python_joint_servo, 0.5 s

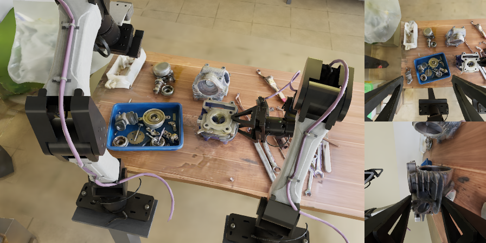R joints -9 123 59 -45 -77 -27, 311 -83 75, 8 97 -22, 12 -23 -97, 53. L joints 12 75 91 -79 7 12, 278 242 321, 48 -1 -88, -2 -100 0, 90. Camera -307 -51 829, 61 14 -78, 22 -98 0
right.servo_j([-0.157, 2.141, 1.032, -0.786, -1.336, -0.468])
right.gripper.move(0.053)
left.servo_j([0.216, 1.303, 1.596, -1.377, 0.117, 0.207])
left.gripper.move(0.090)

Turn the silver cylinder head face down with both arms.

right.servo_j([-0.154, 2.005, 1.066, -0.946, -1.332, -0.451])
right.gripper.move(0.012)
left.servo_j([0.271, 1.392, 1.486, -1.409, 0.328, 0.328])
left.gripper.move(0.072)
